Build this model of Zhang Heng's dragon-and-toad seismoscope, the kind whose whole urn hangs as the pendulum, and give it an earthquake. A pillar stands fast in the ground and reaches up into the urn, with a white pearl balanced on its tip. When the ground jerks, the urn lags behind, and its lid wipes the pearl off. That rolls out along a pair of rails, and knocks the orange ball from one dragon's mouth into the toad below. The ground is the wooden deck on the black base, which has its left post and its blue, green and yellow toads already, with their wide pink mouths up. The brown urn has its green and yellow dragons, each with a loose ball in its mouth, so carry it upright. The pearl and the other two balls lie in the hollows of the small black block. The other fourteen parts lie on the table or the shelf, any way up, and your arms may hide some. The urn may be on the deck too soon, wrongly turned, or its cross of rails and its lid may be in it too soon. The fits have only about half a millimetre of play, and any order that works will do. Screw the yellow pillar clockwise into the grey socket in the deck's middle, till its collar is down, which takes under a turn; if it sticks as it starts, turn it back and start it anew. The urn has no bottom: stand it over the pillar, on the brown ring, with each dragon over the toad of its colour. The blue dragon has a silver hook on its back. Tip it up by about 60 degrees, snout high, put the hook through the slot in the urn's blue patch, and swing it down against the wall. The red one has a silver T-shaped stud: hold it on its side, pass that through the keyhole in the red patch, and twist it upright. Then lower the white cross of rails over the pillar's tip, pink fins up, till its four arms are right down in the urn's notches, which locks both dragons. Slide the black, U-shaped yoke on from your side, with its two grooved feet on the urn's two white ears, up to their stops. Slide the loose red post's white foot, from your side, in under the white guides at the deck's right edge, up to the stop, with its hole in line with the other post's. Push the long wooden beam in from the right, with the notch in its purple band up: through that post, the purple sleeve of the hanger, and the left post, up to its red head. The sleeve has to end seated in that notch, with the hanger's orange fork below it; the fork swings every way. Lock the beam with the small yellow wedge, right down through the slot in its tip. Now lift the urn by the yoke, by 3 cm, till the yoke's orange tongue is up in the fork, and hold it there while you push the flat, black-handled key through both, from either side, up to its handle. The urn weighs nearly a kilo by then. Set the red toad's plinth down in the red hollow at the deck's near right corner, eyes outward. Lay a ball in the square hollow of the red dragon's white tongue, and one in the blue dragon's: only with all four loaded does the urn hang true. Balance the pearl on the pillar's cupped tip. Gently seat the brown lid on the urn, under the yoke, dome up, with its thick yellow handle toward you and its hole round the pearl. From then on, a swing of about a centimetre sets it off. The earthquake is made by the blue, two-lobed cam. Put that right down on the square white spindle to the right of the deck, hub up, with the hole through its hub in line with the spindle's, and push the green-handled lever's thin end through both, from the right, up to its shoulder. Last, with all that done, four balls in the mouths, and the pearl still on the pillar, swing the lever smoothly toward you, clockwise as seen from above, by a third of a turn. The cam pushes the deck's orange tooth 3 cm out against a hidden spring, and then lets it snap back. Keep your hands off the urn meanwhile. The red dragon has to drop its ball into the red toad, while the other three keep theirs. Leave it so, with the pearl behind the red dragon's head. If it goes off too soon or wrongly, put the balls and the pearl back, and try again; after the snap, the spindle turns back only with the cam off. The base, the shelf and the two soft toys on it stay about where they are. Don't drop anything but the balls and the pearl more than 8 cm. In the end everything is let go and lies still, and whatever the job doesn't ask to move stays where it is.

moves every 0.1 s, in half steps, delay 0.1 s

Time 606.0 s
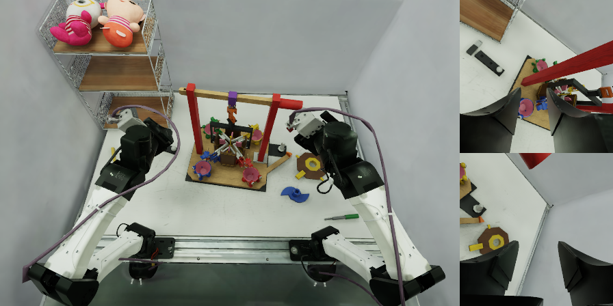C559 R579658366497542591571437531060 L448670368497542591585454524040

R463554402441508622500 L398554509442520558500
R463540409447512614500 L397558533436518549500
R467530434459508586500 L389570548433518539500
R471524454468506564500 L385576547433518531500
R473520472478500540500 L383574533438520520500
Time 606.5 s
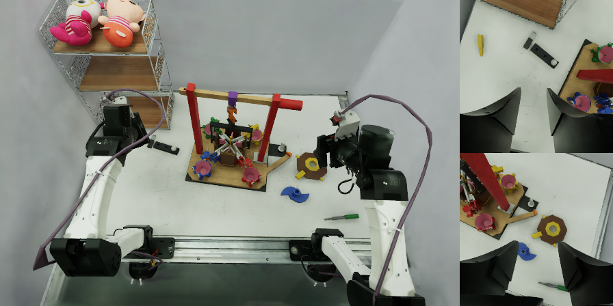C559 R579664354478554581596496529060 L424685375484574565594492532040

R478512481485496523500 L380558528447520512500
R487508488492496514500 L378560528451518503500
R493508494493498509500 L378572526454516495500
R497508495494498507500 L383584525461514491500
R497508495495498505500 L389588527466512486500
